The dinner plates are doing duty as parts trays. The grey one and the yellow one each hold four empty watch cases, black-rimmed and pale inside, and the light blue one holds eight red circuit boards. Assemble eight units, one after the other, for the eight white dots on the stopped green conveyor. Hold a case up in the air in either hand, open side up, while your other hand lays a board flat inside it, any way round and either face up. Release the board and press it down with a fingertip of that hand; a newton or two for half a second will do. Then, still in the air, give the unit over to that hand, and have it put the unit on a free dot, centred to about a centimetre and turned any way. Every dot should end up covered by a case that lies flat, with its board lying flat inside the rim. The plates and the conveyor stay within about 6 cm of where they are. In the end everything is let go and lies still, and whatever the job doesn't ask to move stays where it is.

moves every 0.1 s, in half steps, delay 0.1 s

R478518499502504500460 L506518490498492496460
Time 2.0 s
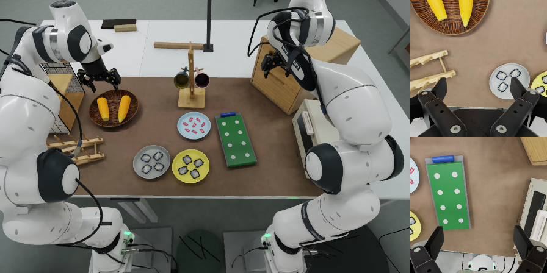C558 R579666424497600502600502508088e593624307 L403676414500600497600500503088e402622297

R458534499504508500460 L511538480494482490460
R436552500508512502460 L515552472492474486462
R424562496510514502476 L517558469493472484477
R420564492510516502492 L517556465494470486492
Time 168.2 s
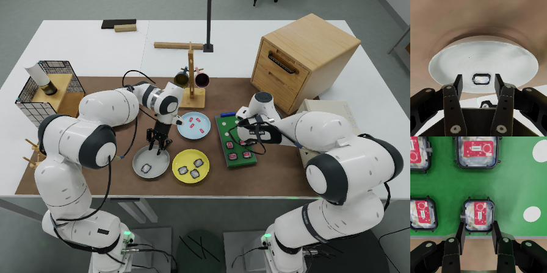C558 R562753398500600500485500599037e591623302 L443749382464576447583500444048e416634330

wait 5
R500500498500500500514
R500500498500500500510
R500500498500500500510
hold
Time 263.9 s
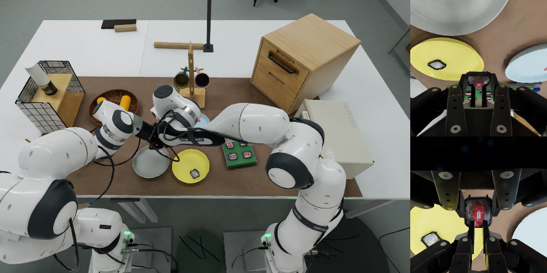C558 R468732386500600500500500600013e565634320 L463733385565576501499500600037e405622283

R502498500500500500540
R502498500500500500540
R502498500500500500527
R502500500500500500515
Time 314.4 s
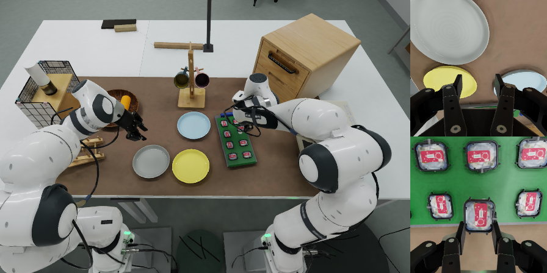C558 R559743413502600499488502599037e589625310 L437722390546589500499500600049e406622277

R494544514502492504490 L474486509500500508500
R492540514502492504490 L478488509500500508500
R492534514502492504490 L478488509500500506500
R492530514504492504490 L480490507
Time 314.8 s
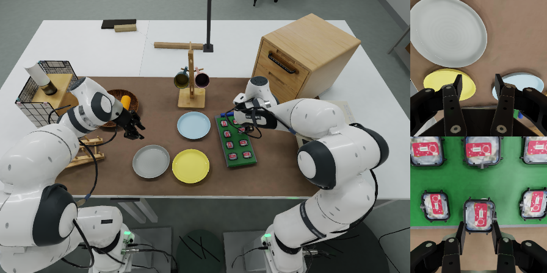C558 R560748413502600498488502599037e589626313 L435720391543590501499500600049e406622277

R492528514504492504490 L478490509500502506500
R492522512504492502490 L482490507
R492522512502494502490 L480490509
R494522514502494502490 L480490509
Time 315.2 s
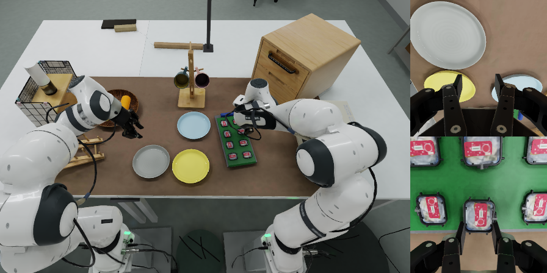C558 R560751414501600499488502599037e589626314 L433719392542591500499500600049e406622277

R494518514502494502490 L482492509
R492516514504494502490 L486494508
R492512514504492502490 L488496506
R492510514504492502490 L490496506
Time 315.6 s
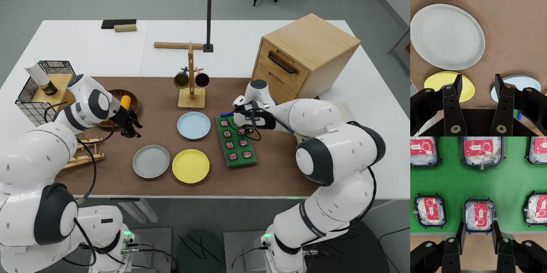C558 R560752414501600498488502599037e589627315 L432719392541591500499500600049e406622277

R492508512504492502490 L490496506
R492508512502492502490 L490496506
R494508510502494502490 L492498506
R494508508 L496500504
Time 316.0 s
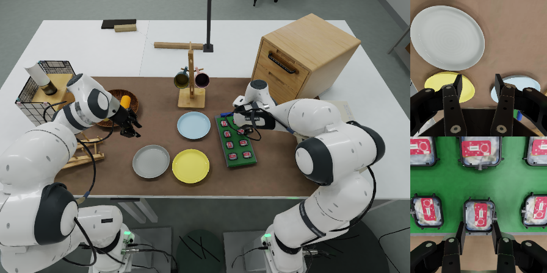C558 R560753414501600499486501599037e589627315 L431718392541591500499500600049e406622277

R496504506 L498502504
R496500504 L500504502
R496498502 L502504502
R498496502 L502504502
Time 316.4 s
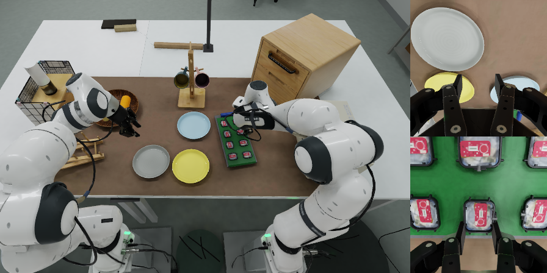C558 R560754415500600500484500599037e588627316 L430718393540591500499500600049e406622277

R498496502
R498496502
hold
hold
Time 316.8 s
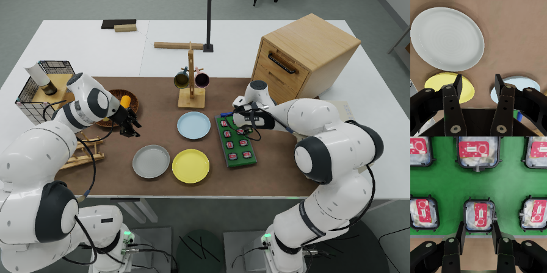C558 R559753415500600500484500599037e588627316 L431718393540591500499501600049e406622278

hold
hold
hold
R500500498498500500514
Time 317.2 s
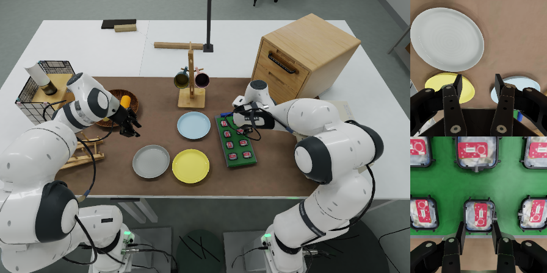C558 R559753416500600500485500599037e588627316 L431718393540591500500500600049e406622278

R500500498498500500510
R500500498498500500510
hold
hold
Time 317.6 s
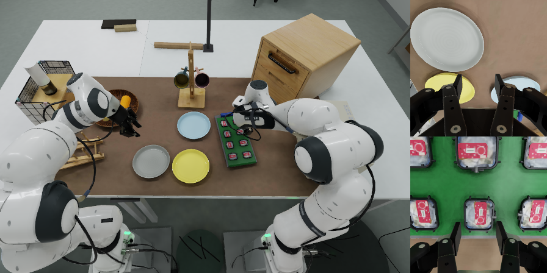C558 R559753415500600500485500599047e588627316 L431718393540592500500500600049e406622278

hold
hold
hold
hold
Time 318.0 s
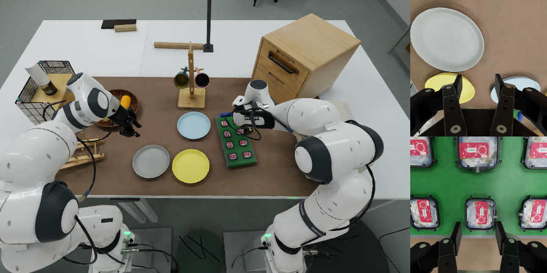C558 R559753415500600499485501599047e588627316 L431718393540592500500500600049e406622278

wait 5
R500488500
R500476500
R504448500
R510424498
R530392497
R548370493
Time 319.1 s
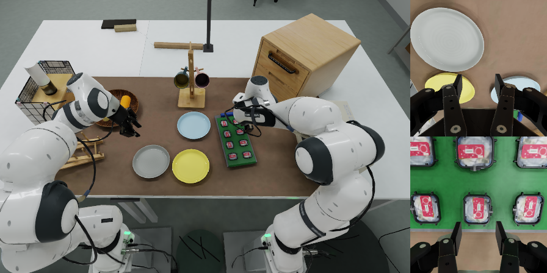C558 R559748416500600498484502599047e589627314 L431718393540592500500500600049e406622278

R566370492
R576378492
R570408492
R560434492
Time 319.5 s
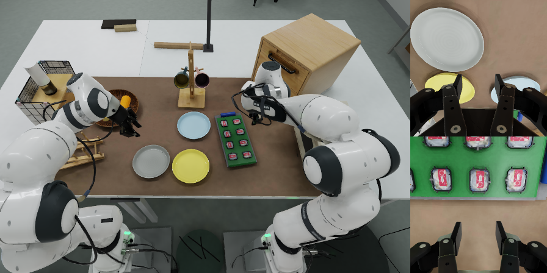C558 R568729417500600499484501599047e591624306 L431718393540592500500500600049e406622278

R538466493
R520484493
R508496494
R504498494
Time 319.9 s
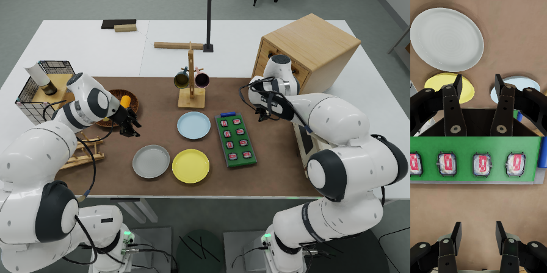C558 R574724417500600499484501599047e592623303 L430718393540592500500500600049e406622278

R504498494
R504498494
R504498494
R504498494
R502498494
R500498494
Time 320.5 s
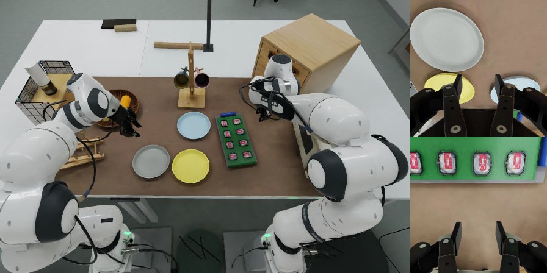C558 R574723417500600499485501599047e592623302 L430718393540592500500500600049e406622278

R498500494
R498500494
R500502496
hold
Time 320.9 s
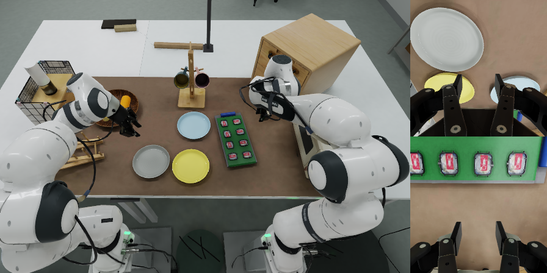C558 R574723416500600499484501599047e592623302 L431718393540592500500500600049e406622278

hold
hold
R500500504
R500500504
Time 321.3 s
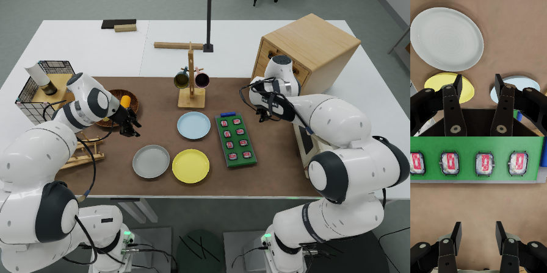C558 R574723415500600499484501599047e593623301 L431718393540591500500500600049e406622278

R500500504
R500500504
R500500504
R500500504
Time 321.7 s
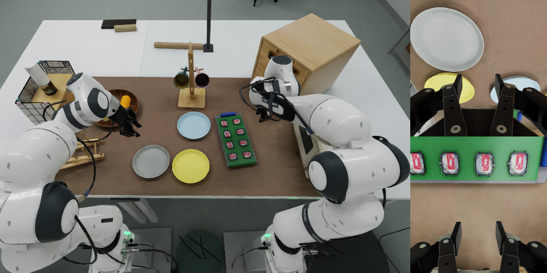C558 R574723415500600499484501599047e593623301 L431718393540591500500500600049e406622278

R500500504
R500500504
R500500504
R500500504
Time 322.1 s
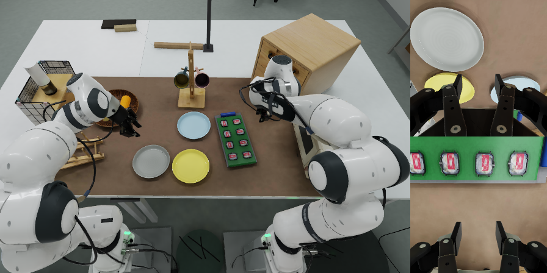C558 R574723415500600499484501599047e593623301 L431718393540591500500500600049e406622278

R500500504
hold
hold
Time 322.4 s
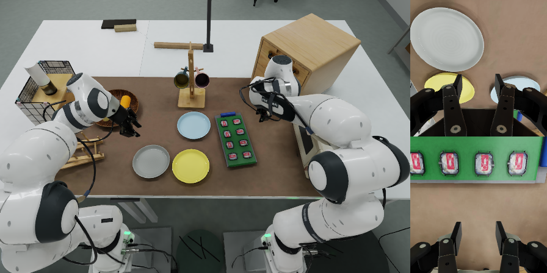C558 R574723416500600499484501599047e593623301 L431718393540591500500500600049e406622278

done
